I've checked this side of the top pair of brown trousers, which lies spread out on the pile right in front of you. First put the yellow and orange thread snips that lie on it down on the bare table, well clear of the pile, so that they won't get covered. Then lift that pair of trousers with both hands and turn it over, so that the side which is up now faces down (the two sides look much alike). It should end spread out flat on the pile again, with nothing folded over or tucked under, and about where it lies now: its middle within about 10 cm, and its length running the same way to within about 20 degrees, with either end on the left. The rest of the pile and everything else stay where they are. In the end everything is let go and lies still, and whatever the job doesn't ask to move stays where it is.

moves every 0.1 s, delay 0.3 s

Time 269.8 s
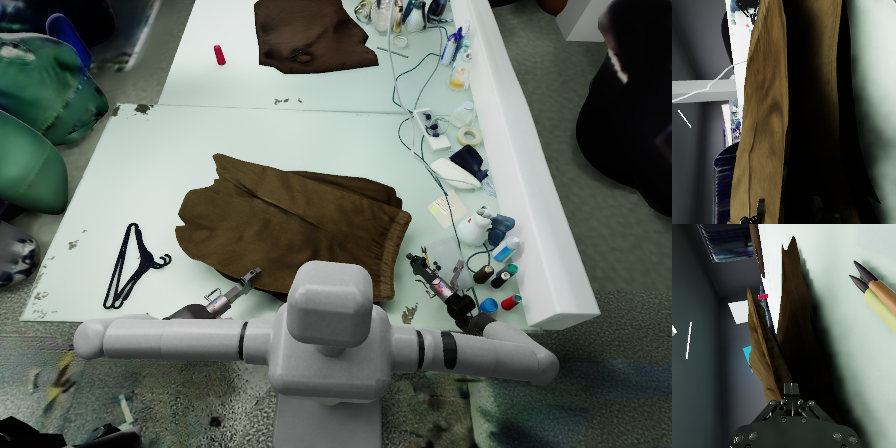C561 R573802392444517581495597476000e626732287 L437798369563524574484597483056e373710296

hold
hold
hold
hold
hold
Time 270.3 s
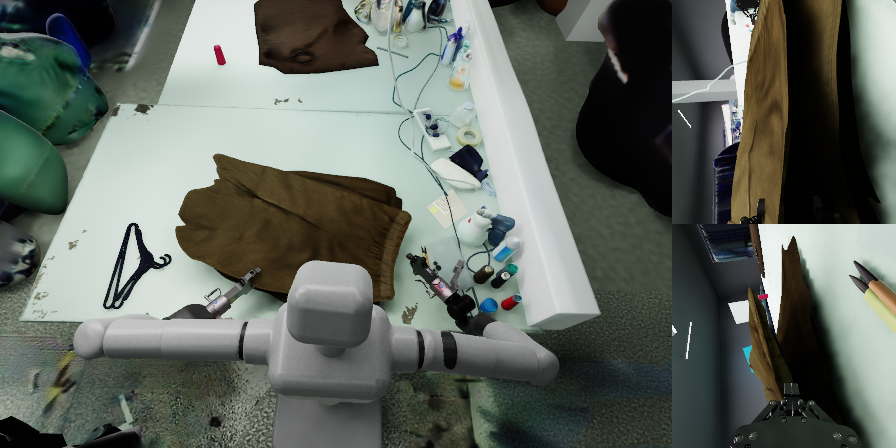C561 R573802392444517581495597476000e626732287 L437798369563524574484597483056e373710296

hold
hold
hold
hold
hold
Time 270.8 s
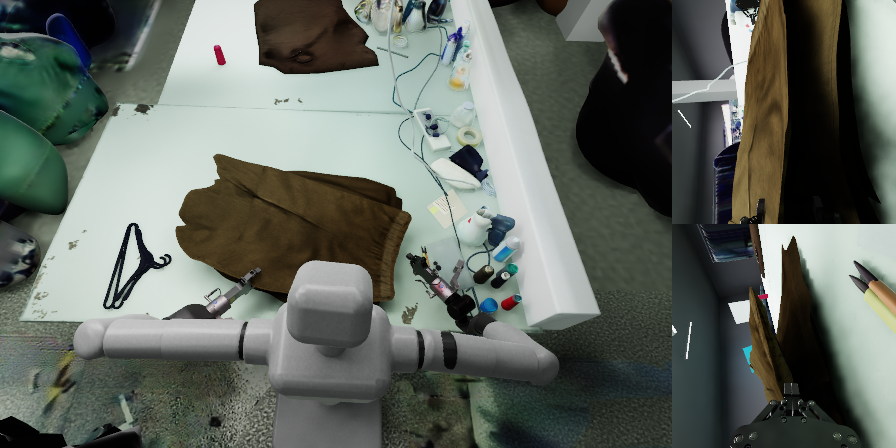C561 R573802392444517581495597476000e626732287 L437798369563524574484597483056e373710296

hold
hold
hold
hold
hold
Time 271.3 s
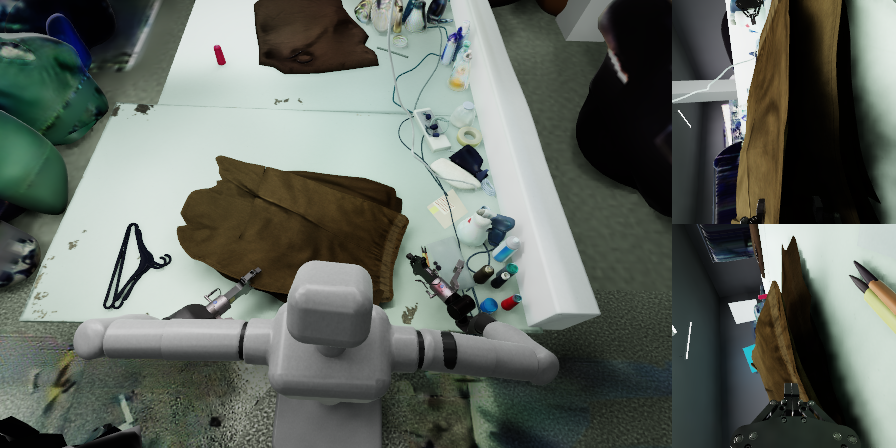C561 R573802392444517581495597476000e626732287 L437798369563524574484597483056e373710296

hold
hold
R501496497504499493500 L508500498499500500500
R502492494508498486500 L516500496499501499500
R503486489513497478500 L526499493499502498500
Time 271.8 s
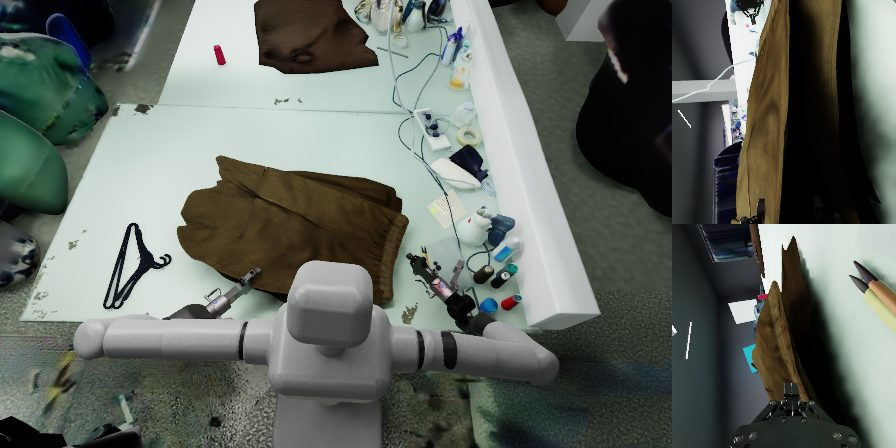C561 R573802392444517581495597476000e627730287 L437798369563524574484597483056e373710297

R503484485516497473500 L532500491499502498500
R502483484516497471500 L535499490499502497500
R502483483516497471500 L535499490499502497500
R502483483516496471500 L523497494504502497500
R503484483516496471500 L511495498508501496500
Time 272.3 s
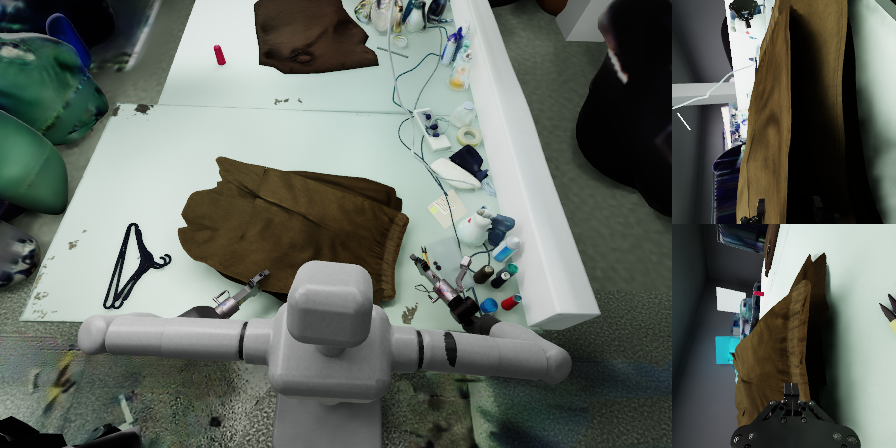C561 R575797388448519583531595497000e629722287 L446798366565524573484597483056e373712299

R503483484517497471500 L503498500506500497500
R503483484517497471500 L502500500503500499500
R502485486514497475500
R503488488512498478500
R502491491509499484500e499486510
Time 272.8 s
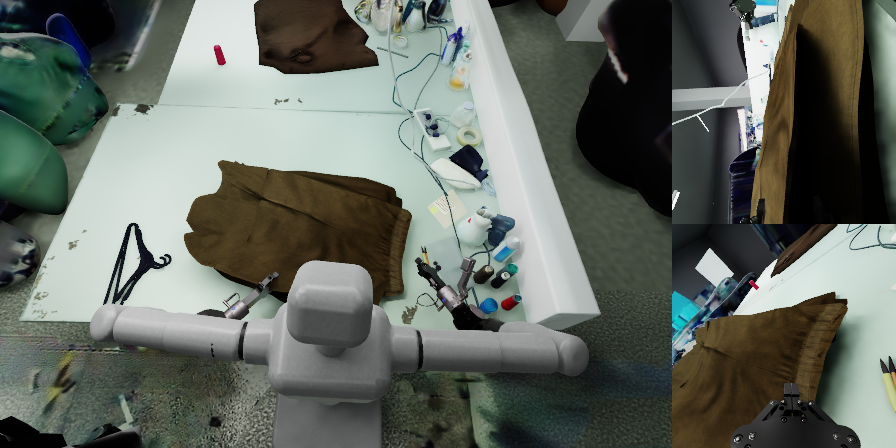C561 R577787380454519587575561527000e630708289 L453797365566515573488599491056e374716306

R501493492506499489500e499489509
R499497493503499493500
R500498496502500496500
L500500500500500500460
L500500500500500500460
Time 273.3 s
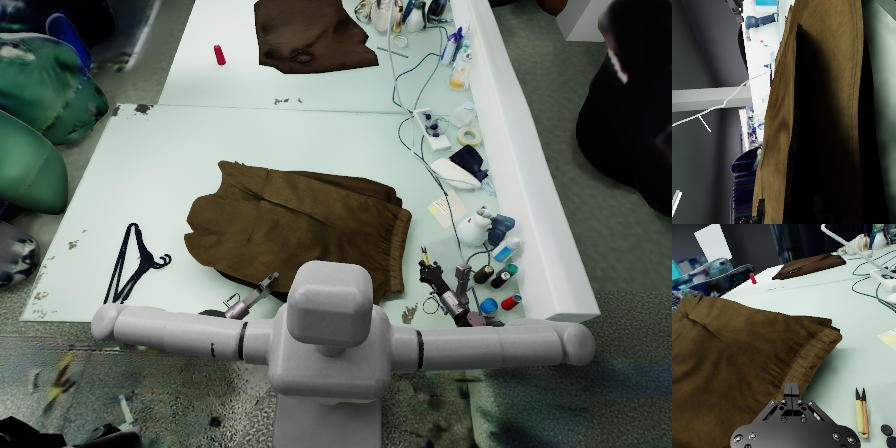C561 R579782376457517588588529537000e630700293 L454797365567514573488599492056e374717306

L500500500500500500460
L500500500500500500474
L500500500500500500483
L500500500500500500483
L500500500500500500483
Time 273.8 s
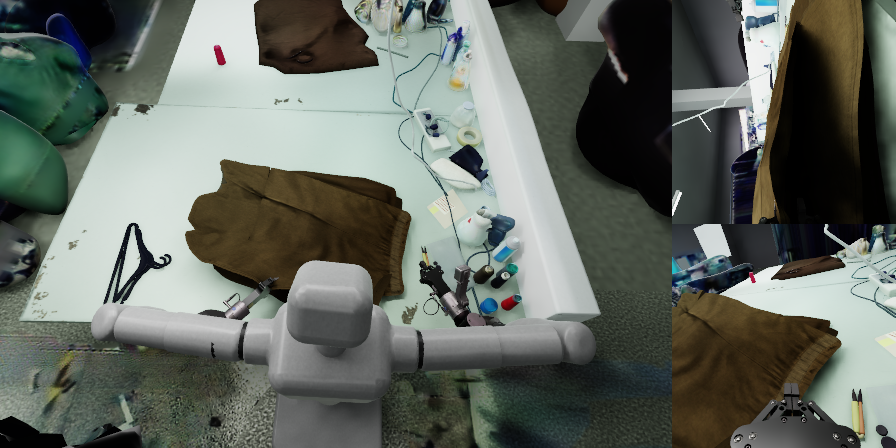C561 R579782375457517589589526538000e630700293 L454797365567514573488599491018e374717306

hold
hold
hold
hold
hold
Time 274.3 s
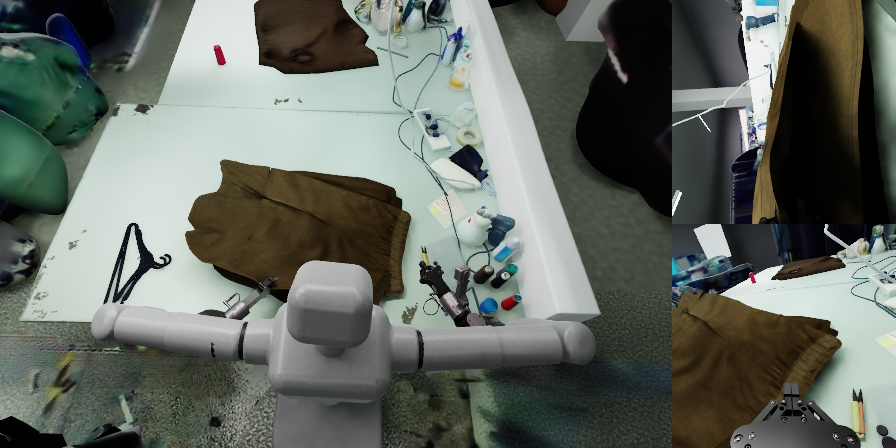C561 R579782375457517589589526538000e630700293 L454797365567514573488599491018e374716306

L498495502
L497490504500500499490
L495480509499500498490
L493473513499499497490
L490463518500499497490
L489458520500499497490
L489453522499499498490
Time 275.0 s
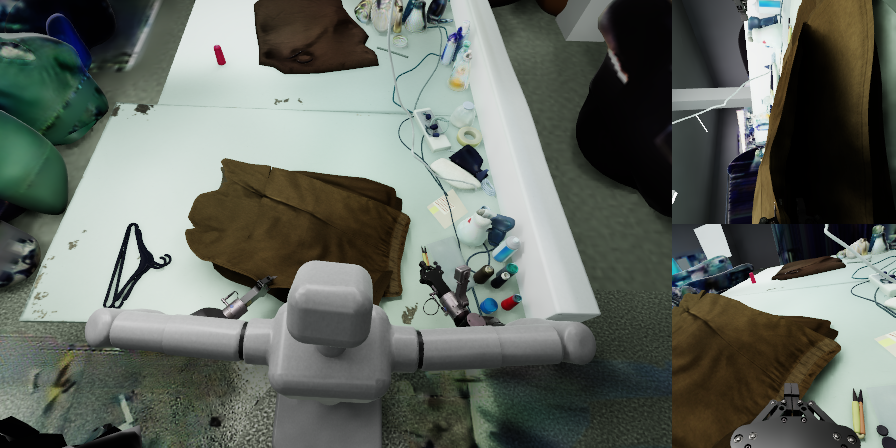C561 R579782375457517589589526538000e630700293 L452792366567515573491599488018e373712299

L490453522497499499490
L491451522498500499490e506478470
L491451522499500499490e506480477
L493455519497500500490
L494456518497500500490
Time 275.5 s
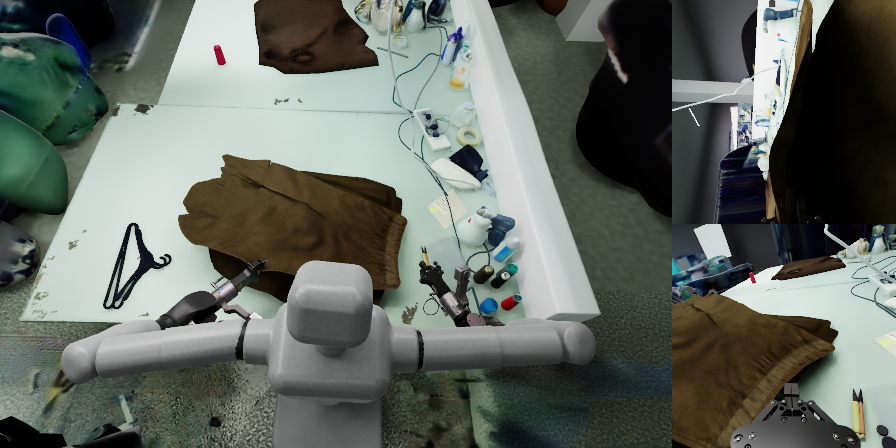C561 R579782375457517589589526538000e630700293 L447773376567519572494598480018e374702282

L494452519498501500490
L495452519498501500490
L497451518498501500490
L498451517497501501490
L499451516497501501490e501496499
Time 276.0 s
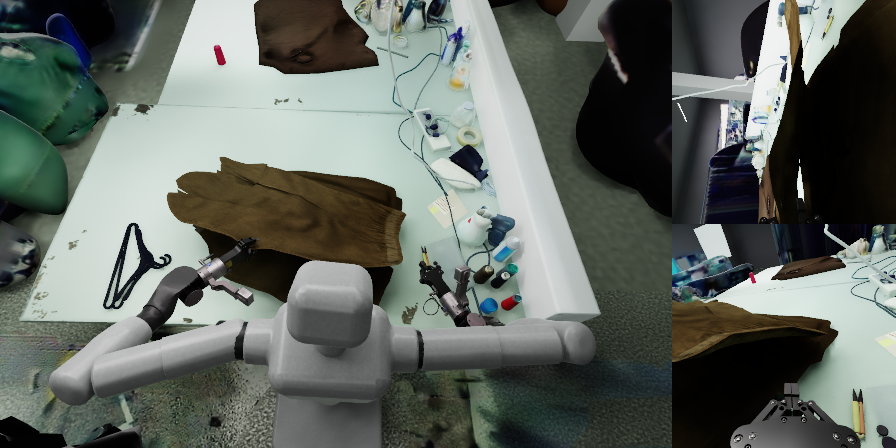C561 R579782375457517589589526538000e630700293 L443755383567525570494596471018e377697274

L499451517498501501490e499498503
L498454516497500502490
L499454516496500502490
L500452516497501502490
L499451517497501501490
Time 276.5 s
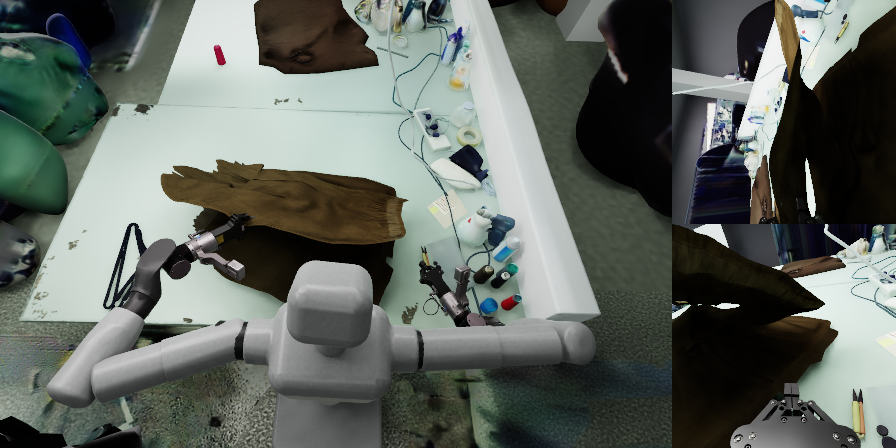C561 R579782375457517589589526538000e630700293 L442733392567534566492592461018e377697274

L499458515498500500490
L499464513499500500490
L500474509
L500478507500500500490
L500485504
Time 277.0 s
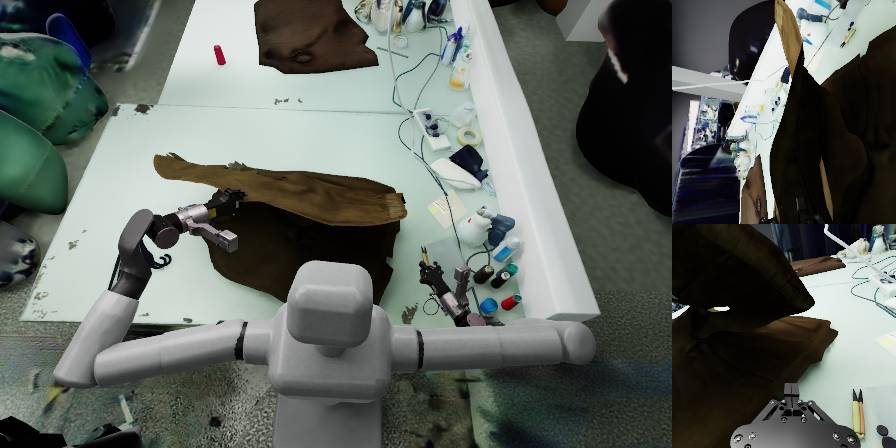C561 R579782375457517589589526538000e630700293 L441715398567541562490588453018e374700282

L500487503
L501492502
L500494501
L500495501
L500495501
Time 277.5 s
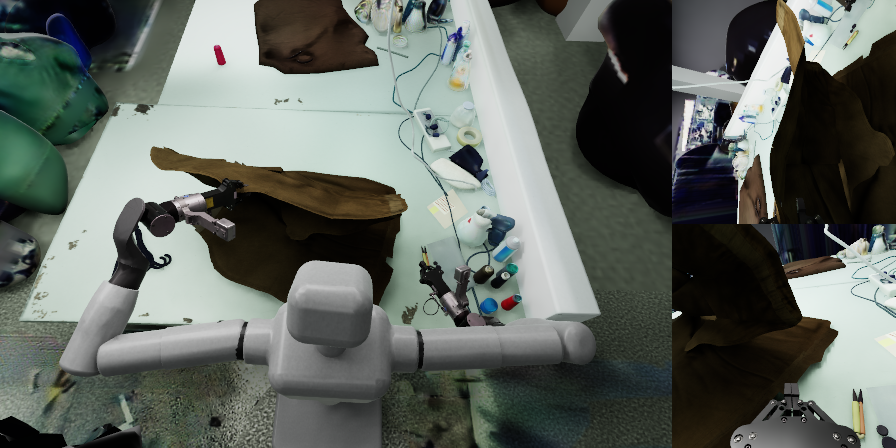C561 R579782375457517589589526538000e630700293 L441709400567542561489587452018e373703287

L500495501
L500495500
L500496500
L500498500
hold
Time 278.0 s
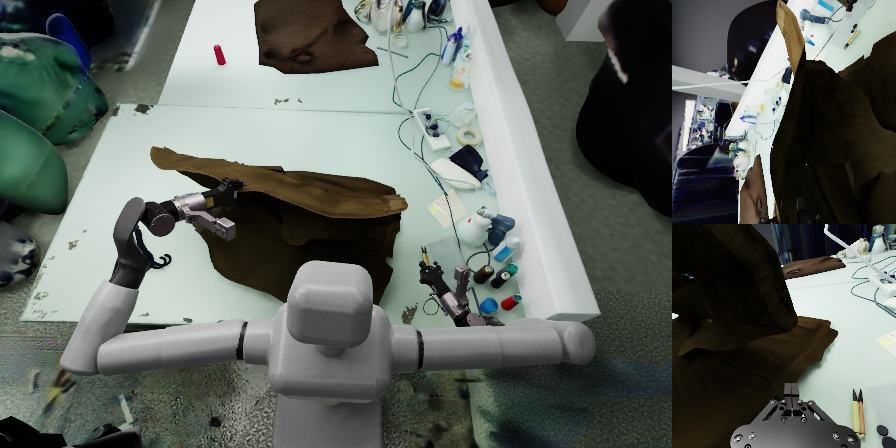C561 R579782375457517589589526538000e630700293 L441709400567542562489587452018e373703287

hold
hold
hold
hold
hold
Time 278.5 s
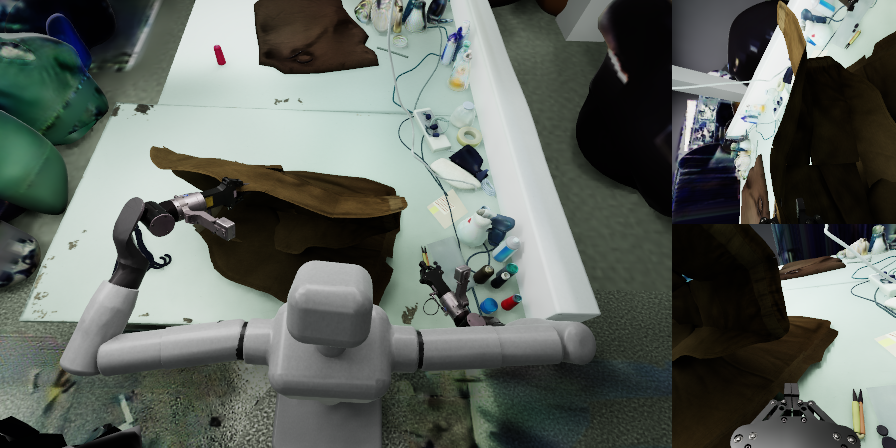C561 R579782375457517589589526538000e630700293 L441708400567542562490587453017e373703287

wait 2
L501495503
L502491505499500500490
L504481511498500500490
L505474515
L508465519499501500490
L508461522498501500490
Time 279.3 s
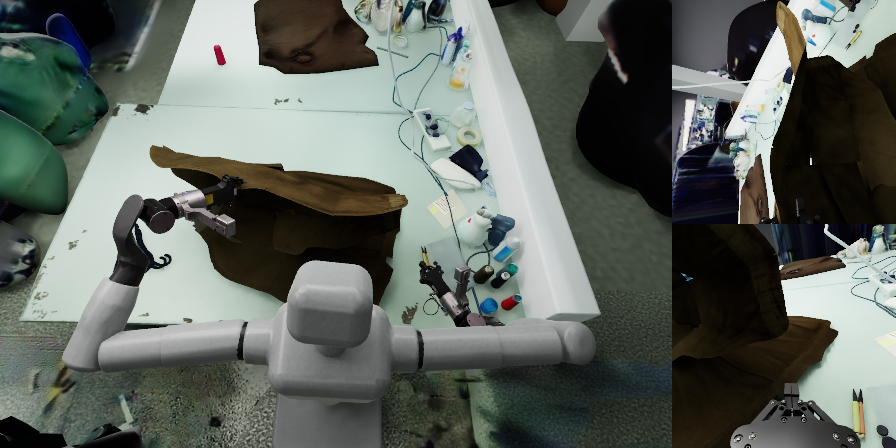C561 R579782375457517589589526538000e630700293 L442706401566543561489586451017e373704292

L511456523499502500490
L511455523499501500490
L512455523499501499490
L512457523499501499490
L512460525
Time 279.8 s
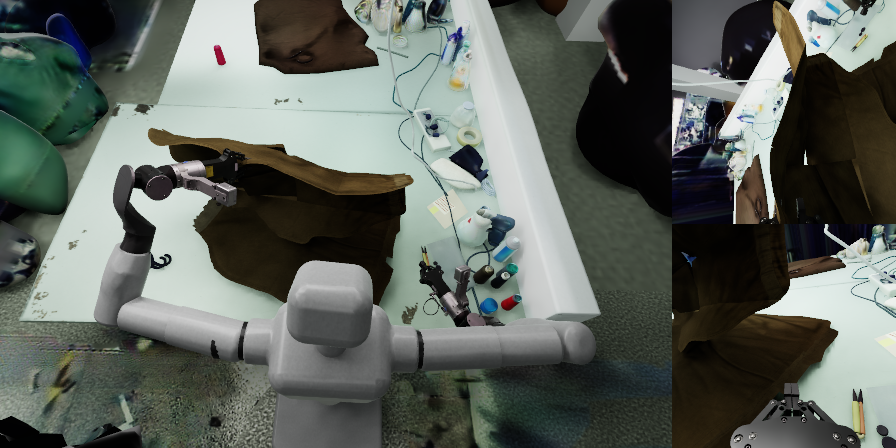C561 R579782375457517589589526538000e630700293 L445691411566548558487583447017e376710317

L511461525500501500490
L511462525
L511462526
L509468522
L508474517501500501490
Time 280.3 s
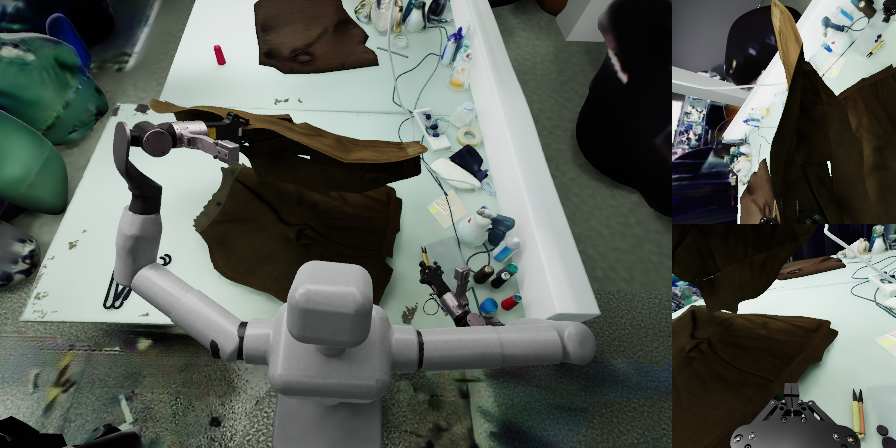C561 R579782375457517589589526538000e630700293 L450672423567548556487583445017e386699336

L505482512
L504487509
L502492507
L502495504
L501497502e502491497
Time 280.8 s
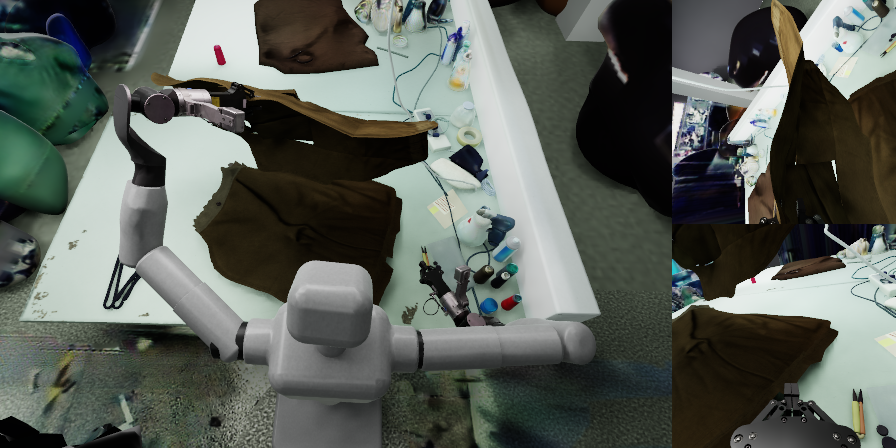C561 R579782375457517589589526538000e630700293 L454658433567548556486583446017e395683341

Le501493496
L498499501
hold
hold
hold
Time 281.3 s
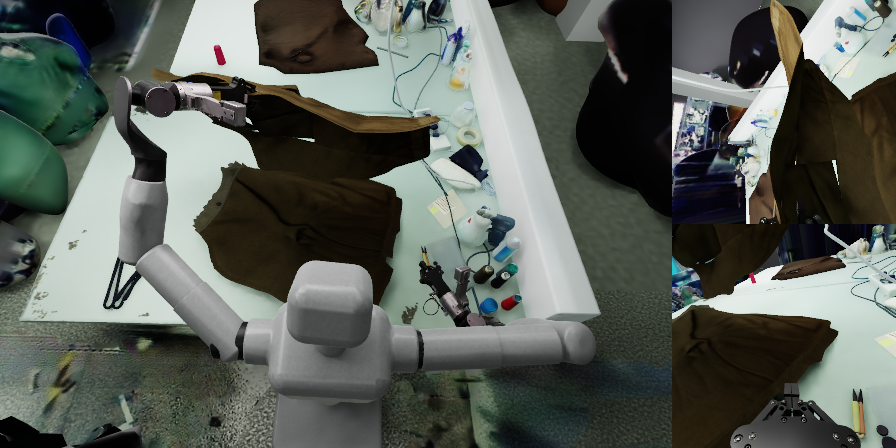C561 R579782375457517589589526538000e630700293 L455657434567548556486583446017e397680341

hold
hold
hold
hold
hold
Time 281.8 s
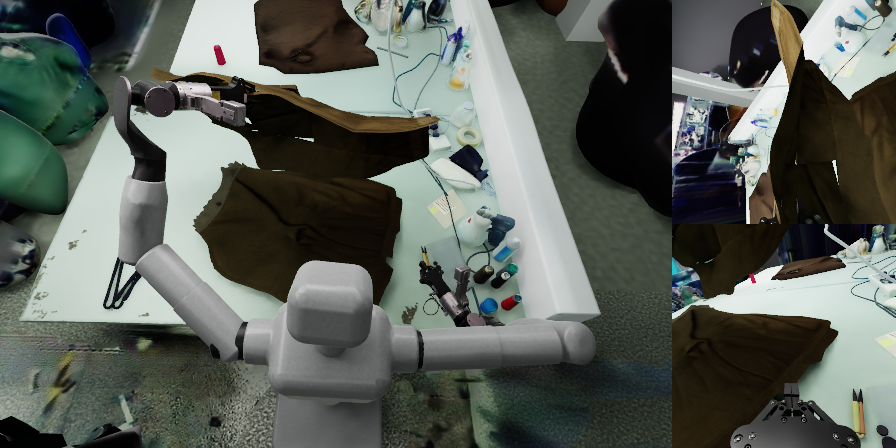C561 R579782375457517589589526538000e630701292 L455657434567548556486583446017e397680341

hold
R489498509503499496500
R477495517505498493500
R461489529509498490500
R451486537511497487500
R448482541513497487500 Le499492493
R448480542513498487500 Le499490492
R448481542513498487500
R447479542513497488500
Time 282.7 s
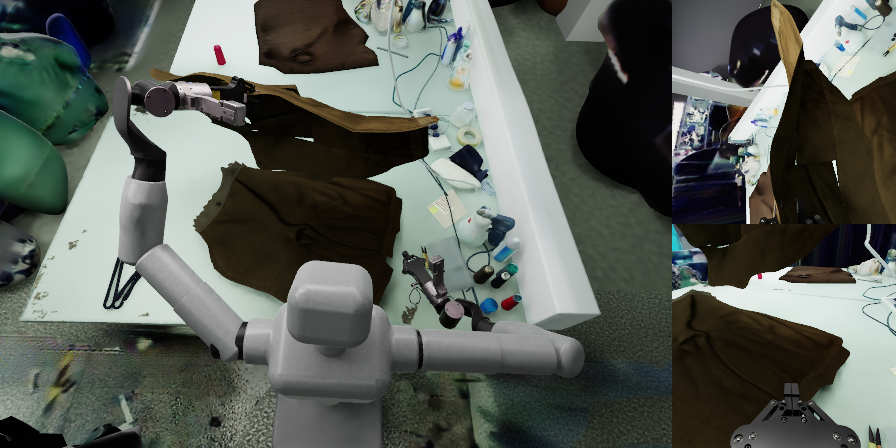C561 R562781386456516588589503544000e629714288 L455657434567548556486583446017e397680341

R449481543513497488500
R448483543512497487500
R450485546510498489500 Le500491492
R452484548509499491500e457543542 Le500490492
R454485550509500491500e455535545 L498499500
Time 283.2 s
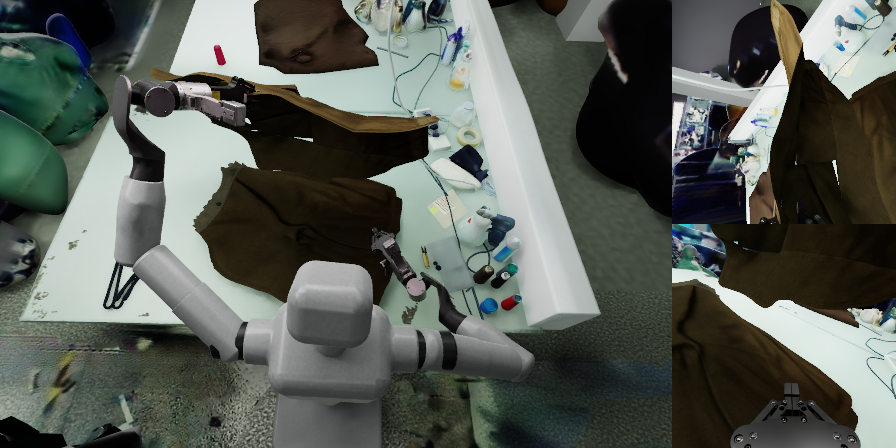C561 R533774407454509588582467546000e616748293 L455657434567548556486583446017e397677339

R454486550508500492500
R454487550508499491500
R454486550508499490500
R454487550508499490500 Le501491493
R454487550508499490500 Le501490493
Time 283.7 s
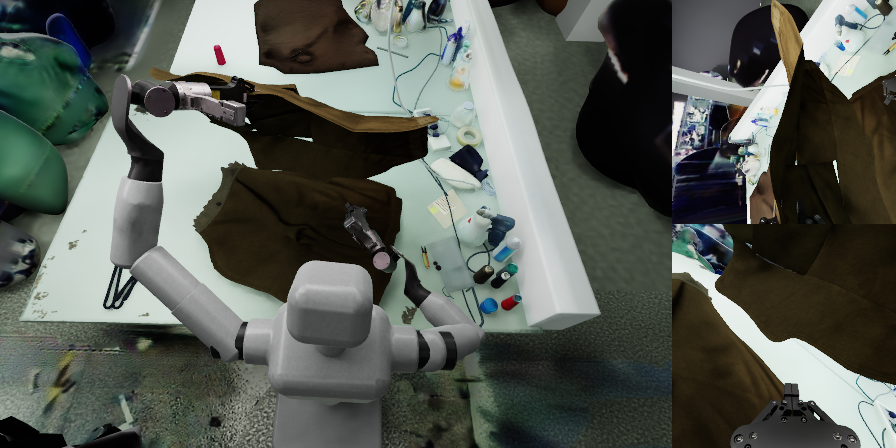C561 R513769428454504589575449541000e598764312 L455657434567548556486583446017e396676337

R459489544507499491500e455492539
R464489538506499493500e458490532
R481498524504500494500 L499506494499501500490
R494504514503500494500 L496512489
R502514512503500492500 L490520481
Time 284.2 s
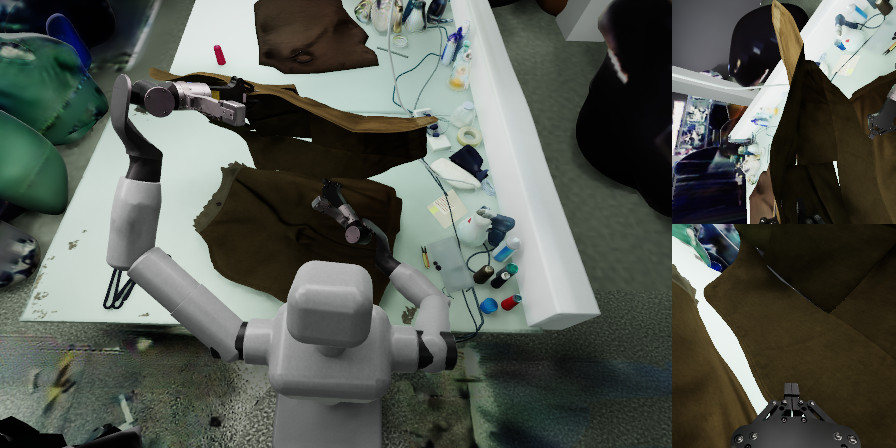C561 R492765451453500588564431534000e578763333 L455657434567548557486583446018e396674335

R503517514504499490500 L488525476499501500490e474512473
R503519515504499488500 L487529473e475514471
R504519515504499488500 L487529473498501500490
R503517513504499489500 L487530473
R504516512504500489500 L488531474498501500490
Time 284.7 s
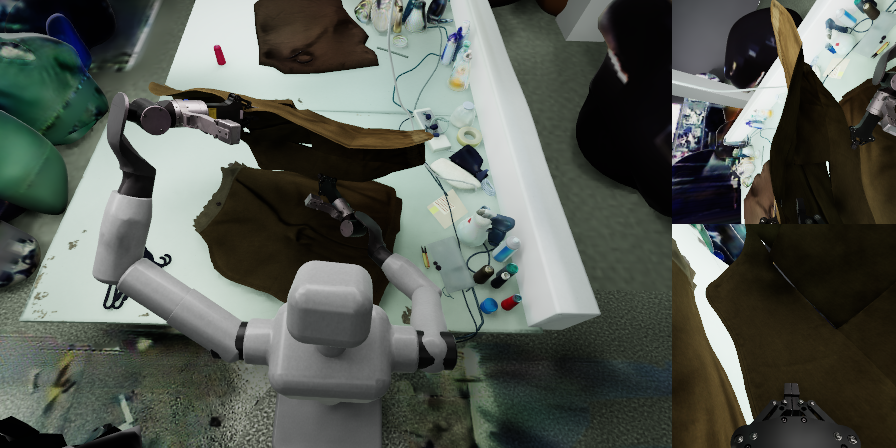C561 R490771460452502588551419530000e571759340 L451667424568549554484582445018e387680327

R502513510504500491500 L488531474
R502511508503499494500 L489532475
R502510506502499494500 L490533475499501500490
R503509506502499494500 L491533475
R502508506502499494500 L491534475
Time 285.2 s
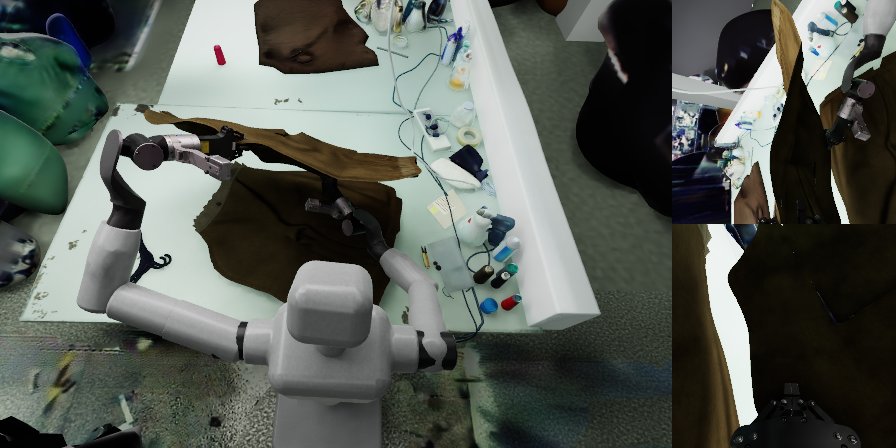C561 R491778464451504587537411525000e568756344 L445679413568551553483581444018e378690316

R503508506503500494500 L492535475499502500490
R502508505503500494500 L492535475
R502508504502499494500 L493535475499502500490
R502506504502499495500 L494531479
R503504504502500496500 L497526483
